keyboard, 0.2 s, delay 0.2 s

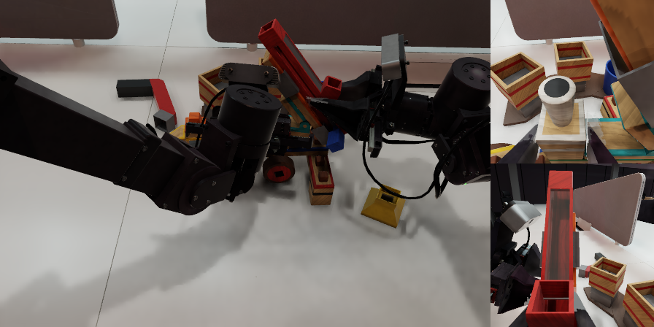R 115 369 467, -98 -5 21, 21 -1 98, 24. L 26 416 476, 19 36 91, 98 -3 -20, 40. Camera 533, 2 74 68, 100 -2 0

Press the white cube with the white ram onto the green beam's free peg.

R> x24 L> a8 r10 s19 k1 e1 j1 x1
